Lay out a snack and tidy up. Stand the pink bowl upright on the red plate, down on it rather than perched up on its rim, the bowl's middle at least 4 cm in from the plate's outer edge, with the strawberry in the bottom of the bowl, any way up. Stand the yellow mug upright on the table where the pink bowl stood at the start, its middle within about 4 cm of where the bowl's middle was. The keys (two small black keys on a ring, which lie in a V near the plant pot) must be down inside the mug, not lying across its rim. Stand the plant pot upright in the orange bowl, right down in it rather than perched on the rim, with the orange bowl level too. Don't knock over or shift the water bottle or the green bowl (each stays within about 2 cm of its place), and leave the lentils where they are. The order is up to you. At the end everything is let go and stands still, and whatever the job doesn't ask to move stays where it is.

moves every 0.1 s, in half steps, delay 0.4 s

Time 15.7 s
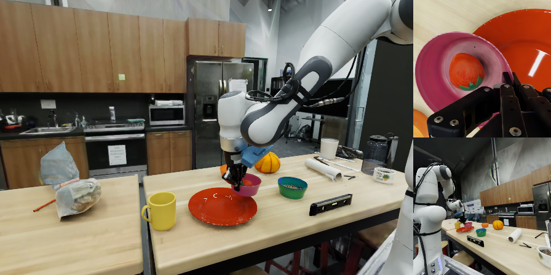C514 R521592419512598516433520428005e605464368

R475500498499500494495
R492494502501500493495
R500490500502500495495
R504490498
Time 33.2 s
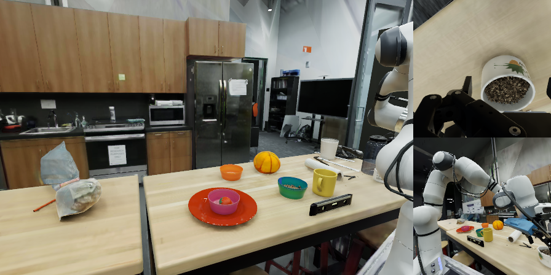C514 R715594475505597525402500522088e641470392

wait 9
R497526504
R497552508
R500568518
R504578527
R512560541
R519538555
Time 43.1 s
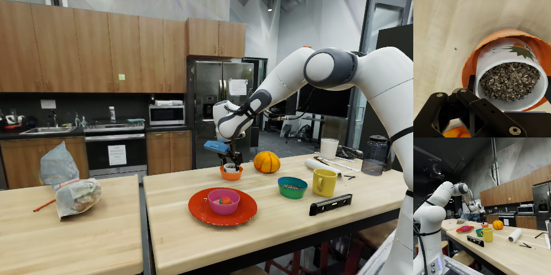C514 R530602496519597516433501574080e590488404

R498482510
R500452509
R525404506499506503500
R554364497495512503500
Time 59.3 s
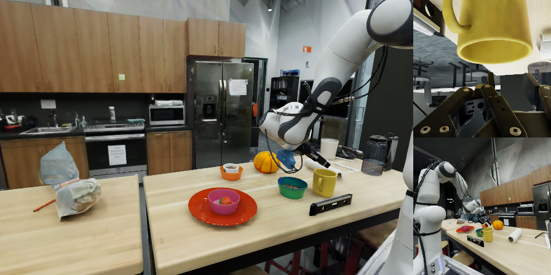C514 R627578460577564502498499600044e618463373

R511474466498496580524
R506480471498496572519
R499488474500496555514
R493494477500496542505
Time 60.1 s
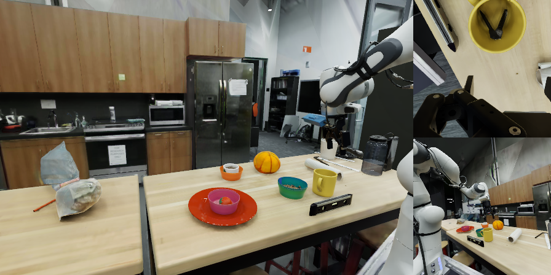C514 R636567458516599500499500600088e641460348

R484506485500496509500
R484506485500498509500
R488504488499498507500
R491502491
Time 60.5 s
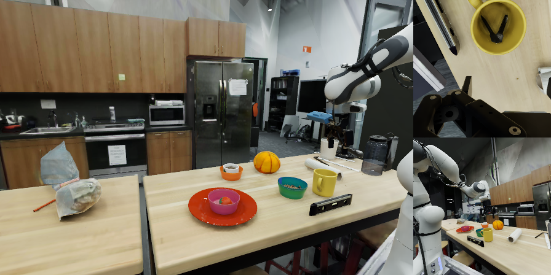C514 R636567458512599500498500600088e642461346

R496498495
R496498497
hold
hold
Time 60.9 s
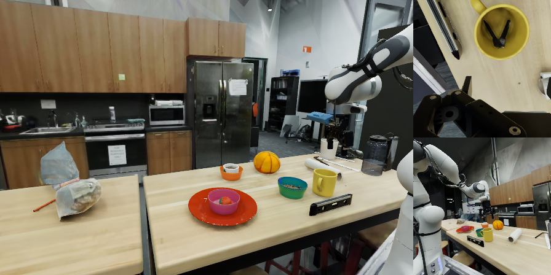C514 R634568456509600500497500600088e643461345

hold
hold
hold
hold
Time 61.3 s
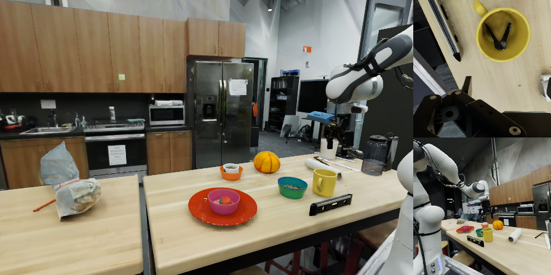C514 R634568456508600500497500600088e644461344

hold
hold
hold
hold
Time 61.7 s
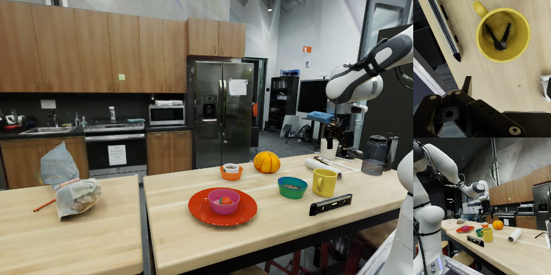C514 R633568456508600500497500600088e644461344

hold
hold
hold
hold
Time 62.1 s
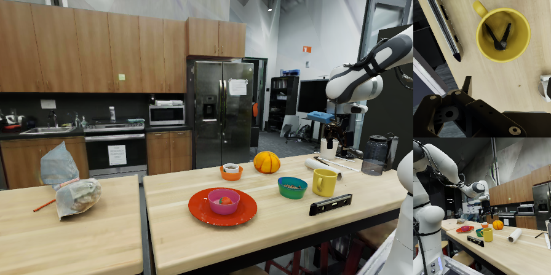C514 R633568456508600500497500600088e644461344

hold
hold
hold
hold
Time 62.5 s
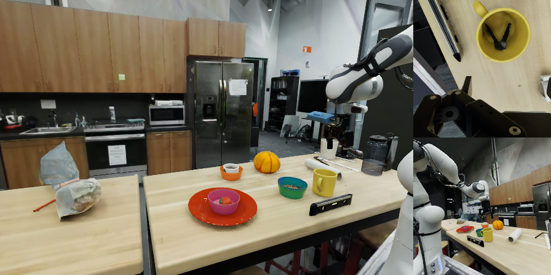C514 R633568456508600500497500600088e644461344

done
